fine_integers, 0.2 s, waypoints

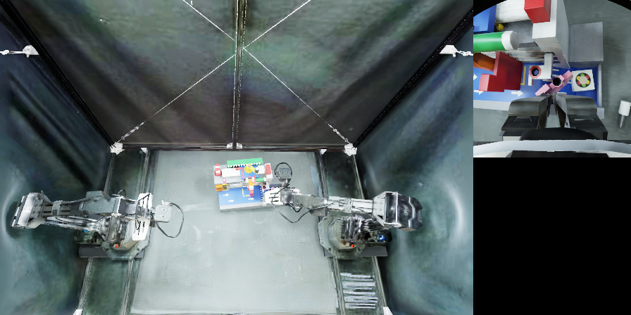R 154 -157 111, 41 28 -87, 15 -96 -24, 0. L 3 283 253, 0 -30 -95, 100 -1 0, 0. Camera -204 28 1219, 43 -3 -90, -1 -100 3
15417,-15659,11124,-27954,-1344,-6282,0,260,28322,25323,20677,20515,-3151,0

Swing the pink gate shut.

16025,-14263,11524,-27843,-1187,-6215,0,255,28253,25356,20714,20499,-3137,0
